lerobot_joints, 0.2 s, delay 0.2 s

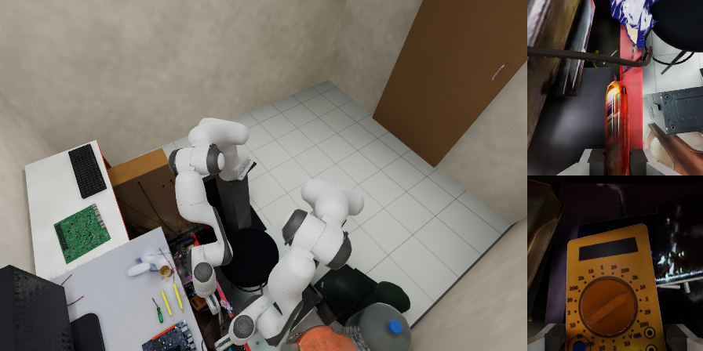R joints 23 52 12 -93 -30 147 118, 570 75 144, 13 -4 -99, -32 -95 0, 62. L joints 18 44 -17 -115 15 162 147, 599 286 137, 8 -11 -99, -93 34 -11, 16. Camera 624 441 1429, -46 -36 -81, -62 78 0
{"right_j1.pos": 22.9, "right_j2.pos": 52.5, "right_j3.pos": 12.2, "right_j4.pos": -93.5, "right_j5.pos": -29.6, "right_j6.pos": 147.2, "right_j7.pos": 118.2, "right_grip.pos": 80, "left_j1.pos": 17.7, "left_j2.pos": 44.4, "left_j3.pos": -16.8, "left_j4.pos": -115.1, "left_j5.pos": 15.0, "left_j6.pos": 161.8, "left_j7.pos": 146.9, "left_grip.pos": 20}

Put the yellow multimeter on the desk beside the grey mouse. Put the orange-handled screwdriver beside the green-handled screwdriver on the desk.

{"right_j1.pos": 22.4, "right_j2.pos": 43.7, "right_j3.pos": 14.6, "right_j4.pos": -100.0, "right_j5.pos": -28.2, "right_j6.pos": 144.5, "right_j7.pos": 118.9, "right_grip.pos": 28, "left_j1.pos": 24.8, "left_j2.pos": 37.8, "left_j3.pos": -23.2, "left_j4.pos": -118.0, "left_j5.pos": 16.7, "left_j6.pos": 156.8, "left_j7.pos": 146.6, "left_grip.pos": 0}
